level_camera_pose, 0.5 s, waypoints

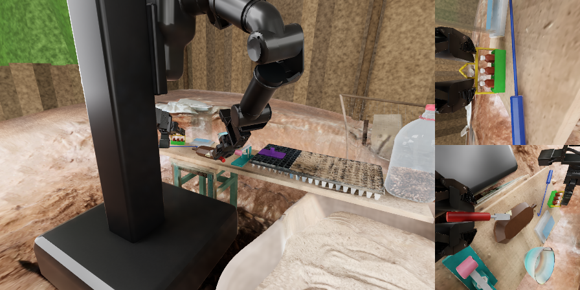R 13 389 979, -29 70 65, 91 0 41, 18. L -238 380 1328, 13 50 85, -99 0 15, 31. Camera 447, 0 32 95, 100 0 0
R503597495471570565591500541018 L441595582513550585401500515031

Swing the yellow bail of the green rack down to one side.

R503597495471570565591499541000 L441596585511574567401500516000
